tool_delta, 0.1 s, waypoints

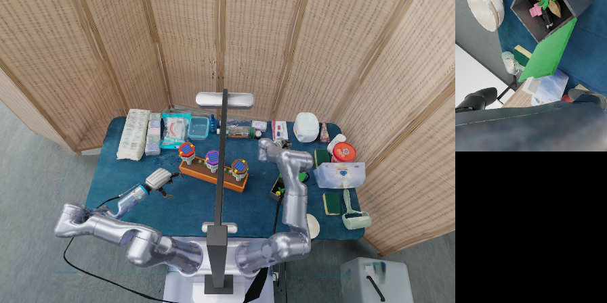R 326 1130 646, 63 64 -45, -7 62 78, 90, tips -17 77 139, -21 155 133, -28 82 85, -45 82 78, -63 85 72. L -205 1159 511, 69 71 -11, 45 -31 84, 89, tips 0 72 140, 10 153 148, 16 84 79, 34 89 74, 51 88 66. Camera 1331, 2 85 52, 100 -3 0

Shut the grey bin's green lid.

R498493504506499500507t500500500i500499500m500500500l500500500 L500500500499500501505t500501500i500499500l500500500
